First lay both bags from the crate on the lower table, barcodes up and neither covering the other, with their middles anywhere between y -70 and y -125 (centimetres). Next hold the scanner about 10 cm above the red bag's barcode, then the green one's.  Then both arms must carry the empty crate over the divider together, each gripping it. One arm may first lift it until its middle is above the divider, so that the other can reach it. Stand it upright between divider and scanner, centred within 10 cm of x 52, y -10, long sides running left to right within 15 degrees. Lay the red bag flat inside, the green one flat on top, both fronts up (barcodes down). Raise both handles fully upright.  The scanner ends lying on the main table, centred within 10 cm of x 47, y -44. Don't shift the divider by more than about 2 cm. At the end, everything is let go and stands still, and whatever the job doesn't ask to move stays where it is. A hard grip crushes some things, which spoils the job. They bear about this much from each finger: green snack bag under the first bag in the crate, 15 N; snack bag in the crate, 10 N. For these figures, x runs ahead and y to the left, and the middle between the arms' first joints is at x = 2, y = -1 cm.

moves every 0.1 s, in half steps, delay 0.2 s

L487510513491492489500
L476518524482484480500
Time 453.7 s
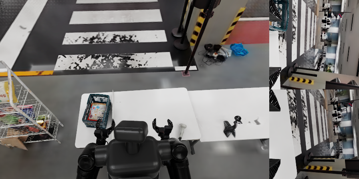C556 R554802386499525597600508499094e570762242 L445800384511511599599493489094e427770239

L471512531482480478500e484518524
L469510531482480476500e473520531
L475516532482482478500
L473514531482482478500
L471512533482480476500e490530543
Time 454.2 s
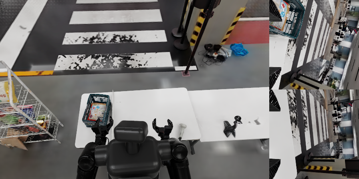C556 R554802386499525597600508499094e570762242 L437807391498528596596472510094e426774245

L467510533482480478500e477530550
L471512533482482480500
L469512533482480478500
L466514535482480476500e488530563
L464516535480480478500e473524568
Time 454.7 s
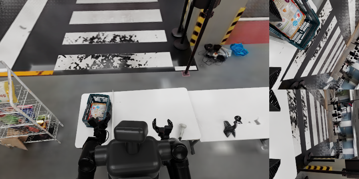C556 R554802386499525597600508499094e570762242 L430812398490547588584456533094e426782256

L462518534480480480500
L467516533482480478500
L465518533482480476500e483516569
L465518533480480476500e471510571
L465518533480480480500
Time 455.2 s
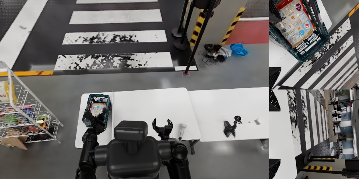C556 R554802386499525597600508499094e570762242 L422818406488567573563448558094e424788275

L468518535480480478500
L469518533480480476500e481500572
L467518533480480476500e471494569
L467520531480480478500
L471520533480480478500
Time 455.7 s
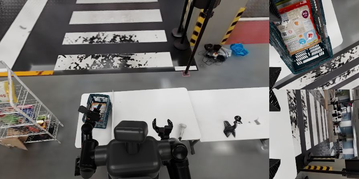C556 R554802386499525597600508499094e570762242 L415823412491580559542449575094e421789291

L471518531482480478500
L475514526486484483500e469482551
L480512520487486485500e460480536
L487508511493494493500
L493508509495496493500
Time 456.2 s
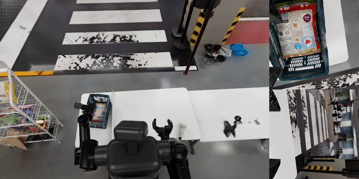C556 R554802386499525597600508499094e570762242 L408827418498589545520456588094e417787305

L491508507493494493500
L489506511493492493500e480486522
L491506511493494491500e474484520
L489508509493494493500
L491508509493494493500
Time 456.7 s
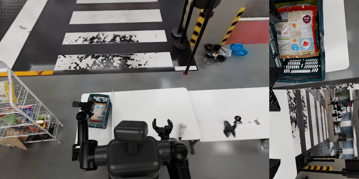C556 R554802386499525597600508499094e570762242 L406829421502592539513461591094e413784310

L497504506496496496500
Le486492503
Le486494499
hold
hold
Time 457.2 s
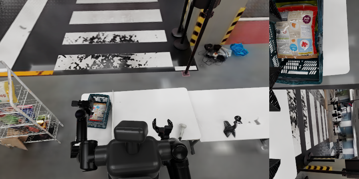C556 R554802386499525597600508499094e570762242 L405830422504593537509462592094e411782313

hold
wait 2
L501530506
L505560513
L507564507
L506558503
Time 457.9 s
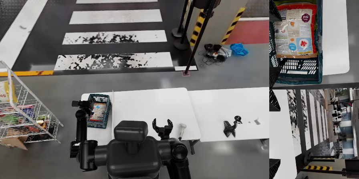C556 R554802386499525597600508499094e570762242 L405835423503592538509462592094e411782313

L502554500
L503552494
L503530494e492496501
L500526496e492496501
L498526498
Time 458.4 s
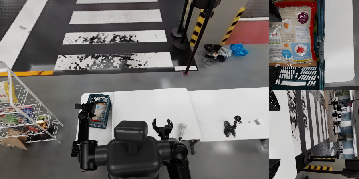C556 R554802386499525597600508499094e570762242 L407847423504593538509462592094e412783314

L500526496
L500520498
L500518498
L500516498
L502516500
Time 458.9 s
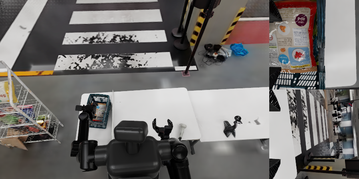C556 R554802386499525597600508499094e570762242 L406852423504593537509462592094e412783313

L500516500
L502512500
L502504500
hold
hold
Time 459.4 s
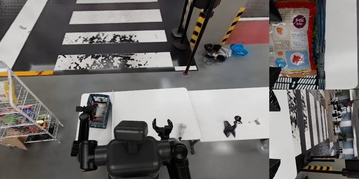C556 R554802386499525597600508499094e570762242 L406856423504593537509463592094e412783314

hold
L500502502
L500506502
L500508500
L500508500
L500508500
L500508500
L500510498
